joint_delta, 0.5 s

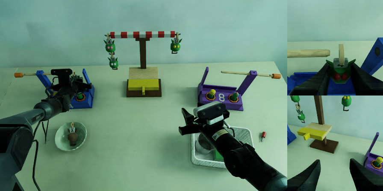R joints 25 70 -29 13 -12 -12, 331 -166 218, 87 33 -38, 35 -93 0, 53. L joints -1 117 -66 -8 -17 6, 546 296 116, 88 2 -48, 3 -100 0, 36. Camera 16 -12 766, 56 1 -83, 0 -100 -2

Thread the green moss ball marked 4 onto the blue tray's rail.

R500500500500500500501 L506500501511492497493
